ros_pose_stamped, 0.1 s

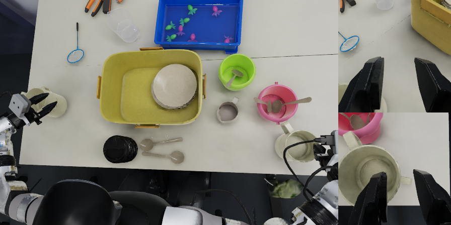R 171 -479 169, 54 2 -84, 4 -100 0, 33. L 312 323 182, 66 -52 -53, -66 -74 -10, 33. Camera 149 -200 874, 16 18 -97, 1 -98 -18
right_pose: {position: {x: 0.1707, y: -0.4787, z: 0.1687}, orientation: {x: -0.959, y: -0.017, z: -0.284, w: 0.004}}
right_gripper: {position: 0.0335}
left_pose: {position: {x: 0.3122, y: 0.3226, z: 0.1815}, orientation: {x: 0.810, y: -0.333, z: 0.465, w: 0.132}}
left_gripper: {position: 0.0327}

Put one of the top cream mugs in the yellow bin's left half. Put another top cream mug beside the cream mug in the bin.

right_pose: {position: {x: 0.1710, y: -0.4786, z: 0.1688}, orientation: {x: -0.959, y: -0.017, z: -0.284, w: 0.004}}
right_gripper: {position: 0.0339}
left_pose: {position: {x: 0.3108, y: 0.3477, z: 0.1763}, orientation: {x: 0.848, y: -0.265, z: 0.446, w: 0.110}}
left_gripper: {position: 0.0324}
